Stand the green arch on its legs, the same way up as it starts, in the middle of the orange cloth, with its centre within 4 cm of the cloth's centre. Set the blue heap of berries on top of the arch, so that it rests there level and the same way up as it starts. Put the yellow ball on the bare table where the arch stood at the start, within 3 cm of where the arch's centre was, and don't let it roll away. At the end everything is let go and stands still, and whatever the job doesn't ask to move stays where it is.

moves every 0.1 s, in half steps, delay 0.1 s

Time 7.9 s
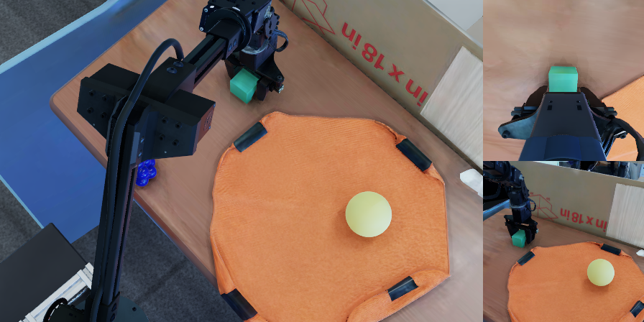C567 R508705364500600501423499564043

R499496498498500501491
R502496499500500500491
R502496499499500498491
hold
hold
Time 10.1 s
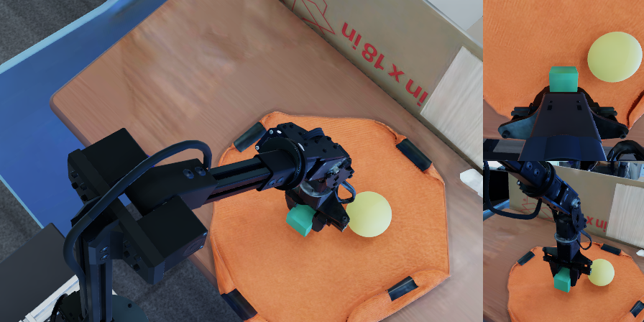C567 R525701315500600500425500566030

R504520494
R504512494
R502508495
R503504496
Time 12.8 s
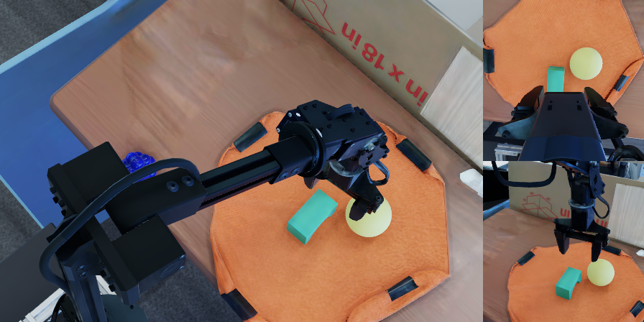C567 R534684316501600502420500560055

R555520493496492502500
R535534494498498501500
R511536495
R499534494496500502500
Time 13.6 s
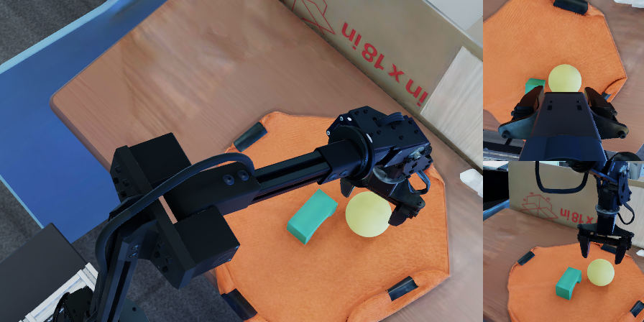C567 R543690315499600500417499555055

R504516498
R504530498
R501536497
R499534498
R499526498
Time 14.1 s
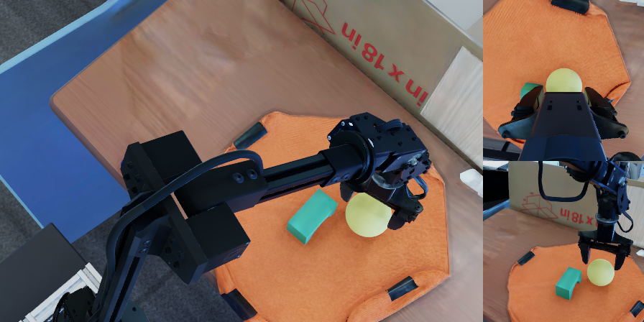C567 R544694315500600500417500555055

R499520498
R499512498
R499506498
R499502498501500502489
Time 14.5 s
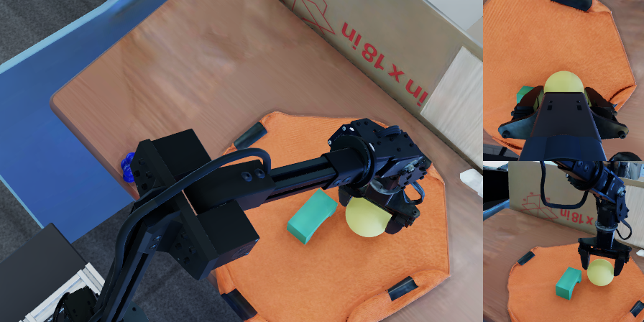C567 R544698315500600500417500555055

R499500498501500502489
R501500497500500500492
R500500500500500500493
R500500500500500500493
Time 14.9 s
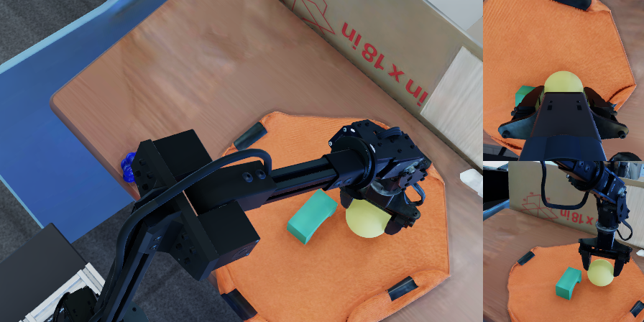C567 R544698315499600500417500555052

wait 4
R506466504504500491490
R513430507509500482490
R489408528504498491490
R465398547497494504490
R438430582496490506490
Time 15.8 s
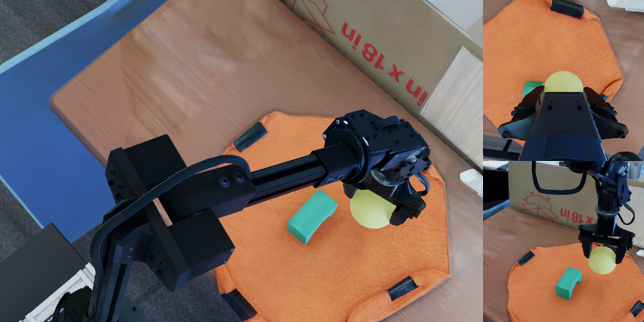C567 R543687316502600502417501556052

R418460617500484500490
R404498629499480503490
R398520632496478504490
R400532631497478504490
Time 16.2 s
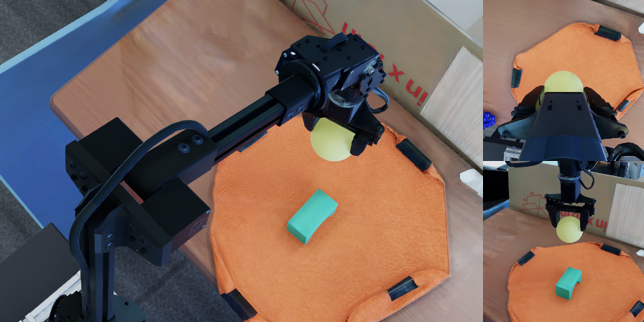C567 R532680333502600502415500553052

R401538628498480501490
R410542610498482501490
R421546591498484501490
R440546564498490501490
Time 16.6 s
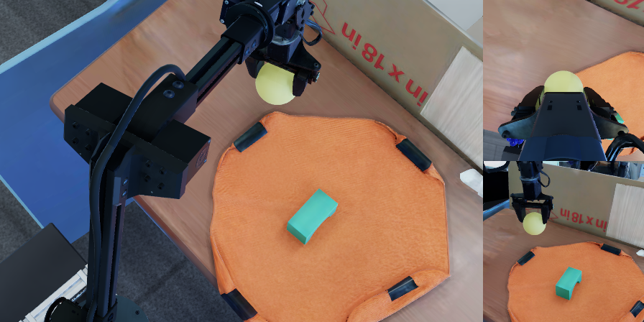C567 R515688356500600500410500544052

R460544545501494502490
R476540519499496503490
R484538504
R488528499
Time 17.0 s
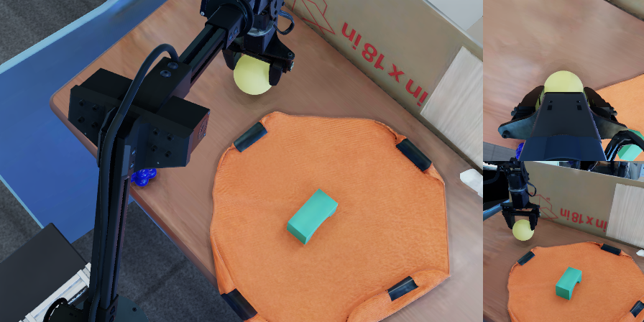C567 R509696363500600500409500541052

R489518501
R490508503
R491504504
R491502504
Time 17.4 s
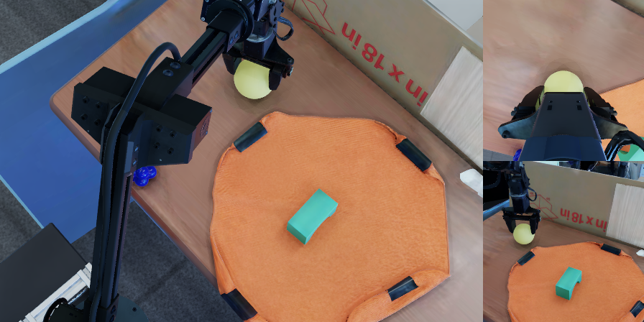C567 R509698363500600500409500541052

R491502504
R491502504
R493502504
R493500504
R495500503
R494502501
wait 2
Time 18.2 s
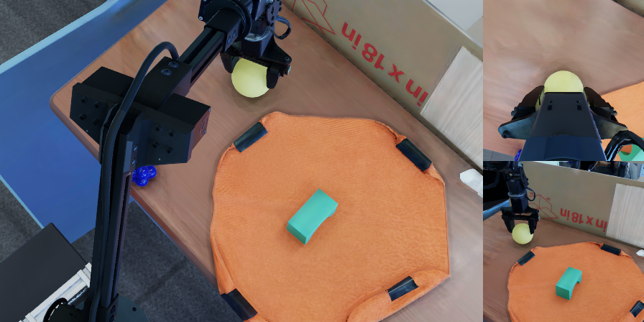C567 R508698364500600501409500541052

hold
R500500500498502501514
R499500498497500499505
hold
hold
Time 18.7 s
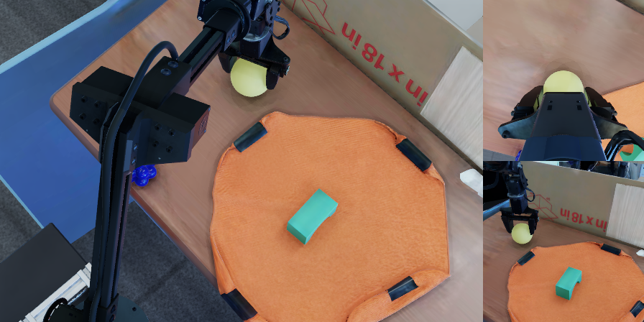C567 R508699364500600500409500541055

R504498498
R504498500
R505466506507502496500
R508432512515502495500
R484424486507500496500
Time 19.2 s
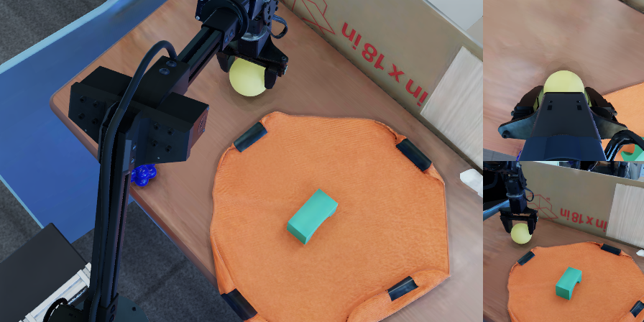C567 R508697364500600502409500541056

R456428453494498501500
R422450429495494503500
R401468422502490499500
R387482413502488499500
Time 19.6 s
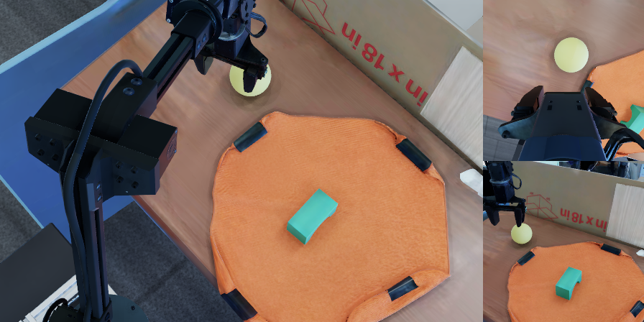C567 R498687354499600499409500541056

R388490415504488498500
R401502422502488499500
R411508435504488500500
R437522455504492500500
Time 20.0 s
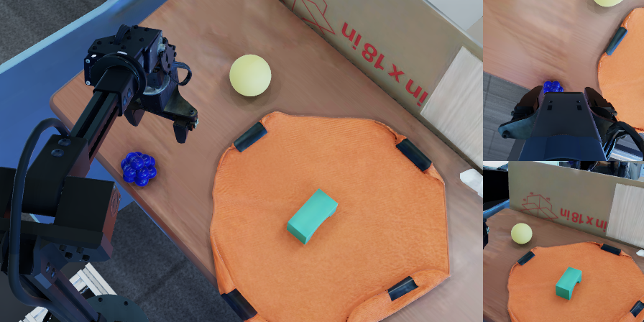C567 R479687337500600498407501537056

R459534471500494500500
R479534488
R490530498
R496518500
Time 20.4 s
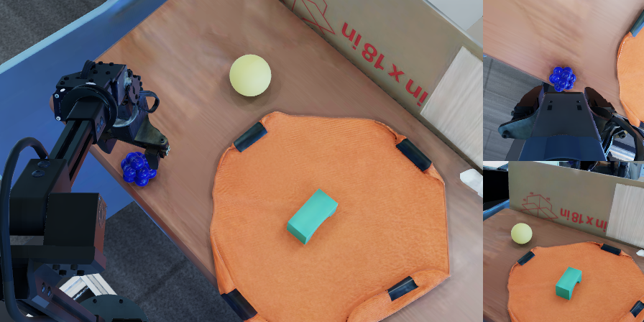C567 R472692332500600499406500534056

R497508499
hold
hold
hold
R499518503
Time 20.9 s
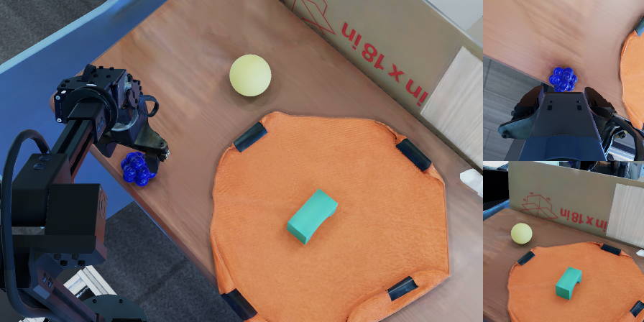C567 R472694332500600498406501534056

R499534503
R501542497
R501540497
R501532497
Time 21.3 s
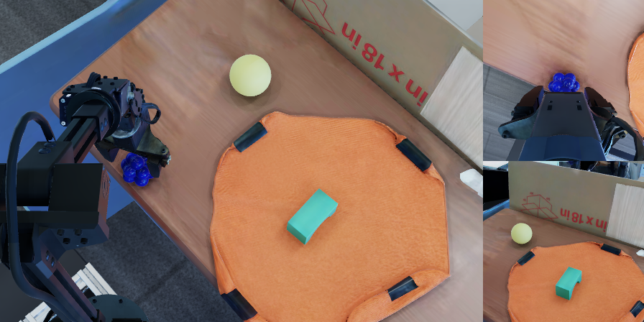C567 R472700332500600500406500534056

R499526498
R499520498
R499514498
R500508500500498500474
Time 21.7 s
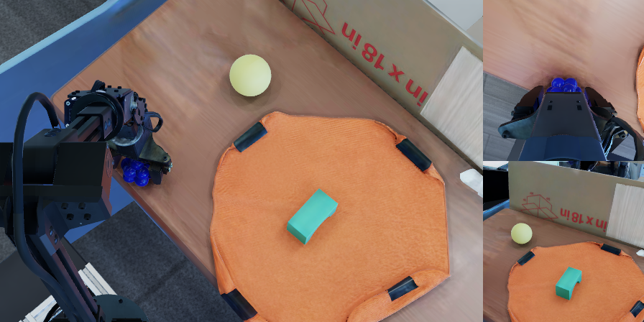C567 R472705332500600499406500535056

R501502502502498499474
R500500500502500499484
R500500500502500499484
R500502500500498500484
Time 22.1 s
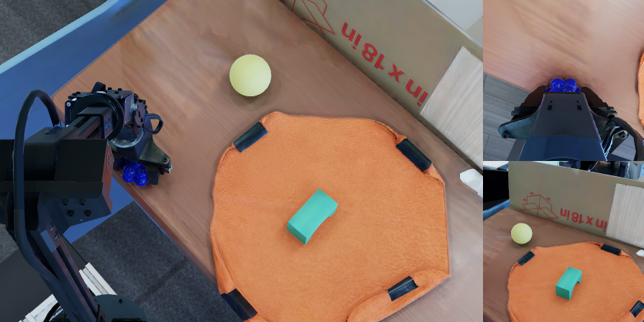C567 R472705332500600499406500535047

hold
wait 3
R502472513512500501490
R501444524524500499490
R528422506513502498490
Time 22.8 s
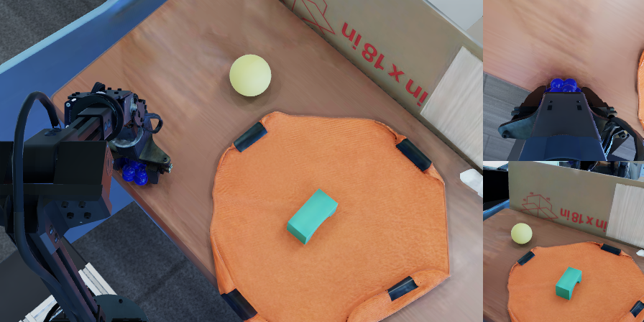C567 R472705332500600500406500535047

R555412481493506499490
R596430463491518500490
R627450463499530498490
R644474452497538499490
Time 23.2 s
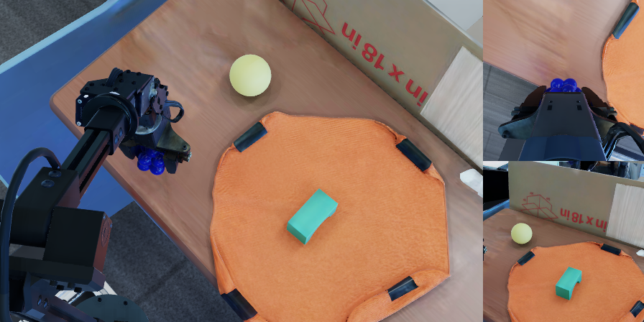C567 R481691329500600501407499537047

R647490449495540503490
R647500444496540502490
R644506443496540502490
R624514449497534499490
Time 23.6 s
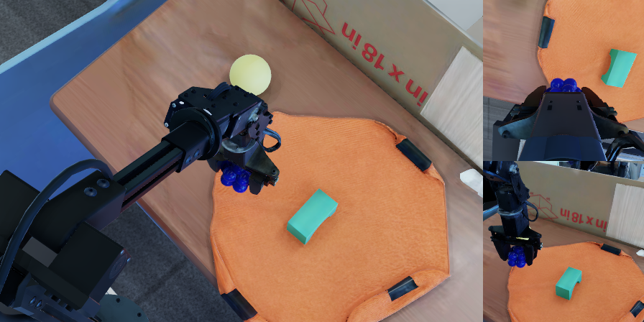C567 R507688323500600501416499555047

R605518456499528498490
R572526466498516501490
R553528476500510500490
R522530482499506503490
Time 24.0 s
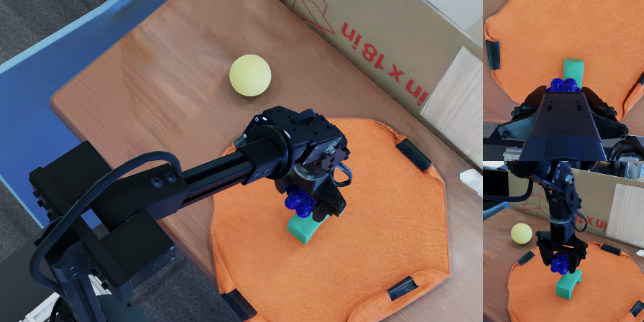C567 R524692317500600500424500565047

R505530484497506504490
R500524491
R501518493
R502508495
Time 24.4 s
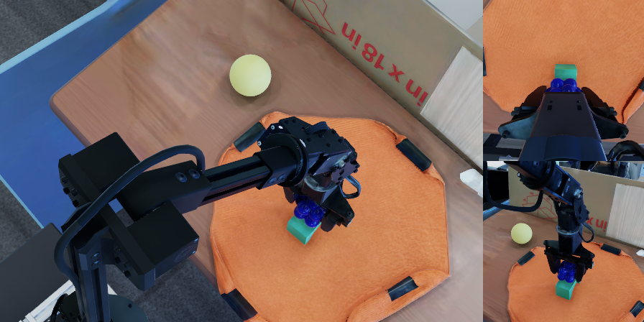C567 R526697316500600500425500566047

R502502495
R502500495
R504500494
R504500494
R504500494
R503500496
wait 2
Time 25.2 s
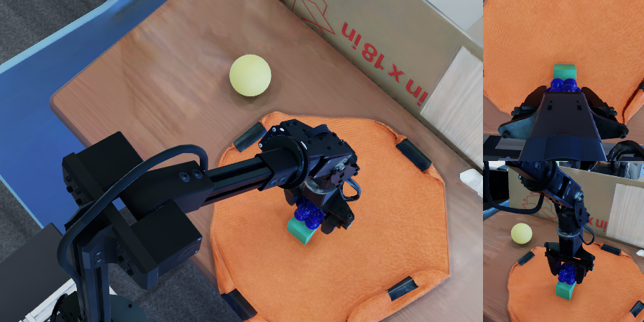C567 R526698315500600500425500566047

hold
hold
R500500500500500500514
R499500498500500500510
R500500500500500500508
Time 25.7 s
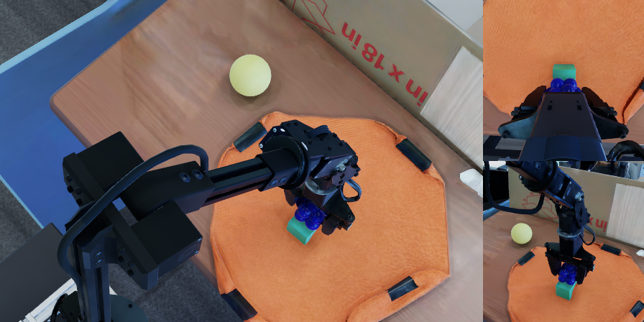C567 R526698315500600500425500567048

hold
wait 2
R504474504505500493500
R511450508511498486500
R507430505505498493500
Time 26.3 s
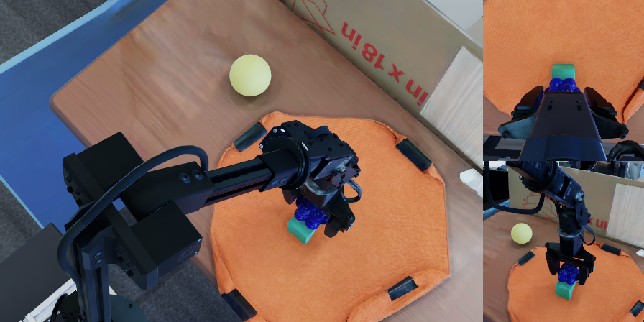C567 R527698315500600500426500567056

R502420499498500501500
R471410513497494504500
R444402526500488500500
R410422539500472500500
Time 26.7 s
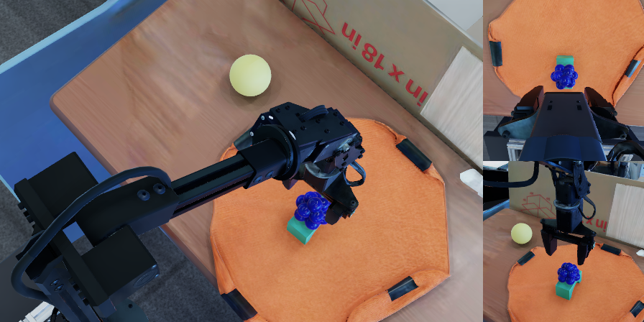C567 R525684315499600500426499567056

R382448550498458501500
R382466550498460501500
R389474547500462500500
R411482536500472500500
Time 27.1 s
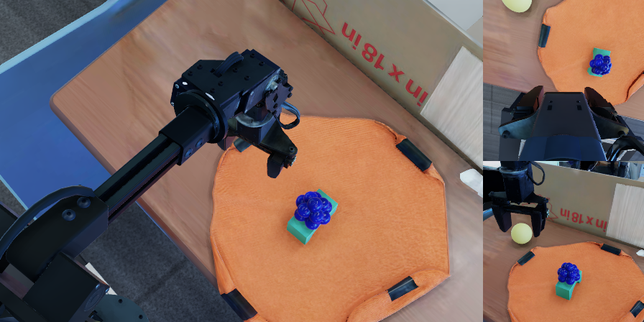C567 R505672324499600501414499550056

R428488527500482500500
R458494514500490500500
R479498504498494501500
R491498500
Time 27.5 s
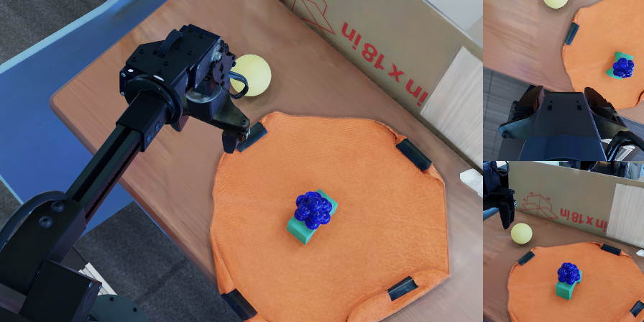C567 R495670328500600501409500542056

R493498499
R493498499
R495498498
R496498500
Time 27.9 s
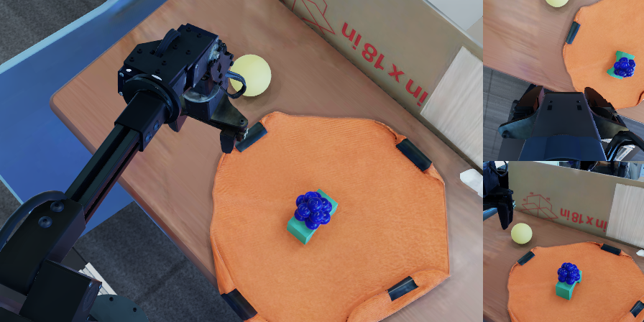C567 R495670328500600500409500542056

hold
hold
hold
hold
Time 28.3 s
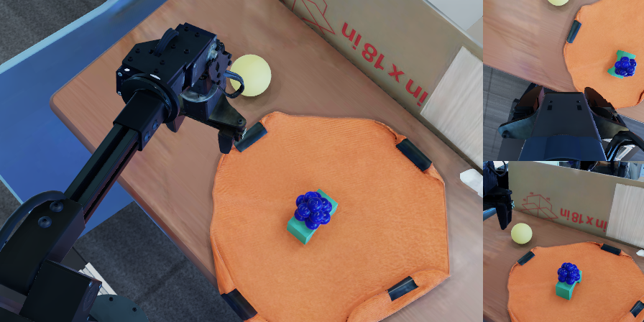C567 R494670328499600500409500541056

hold
hold
hold
hold
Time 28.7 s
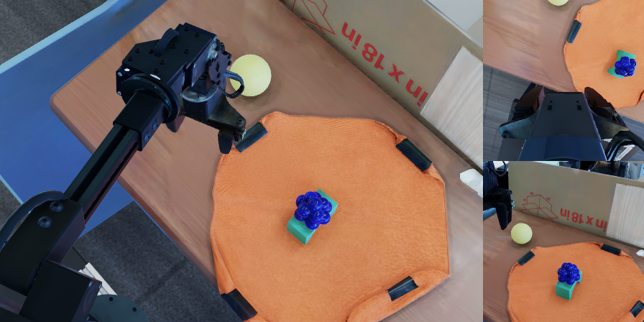C567 R494670328499600500409500541056

hold
hold
hold
hold
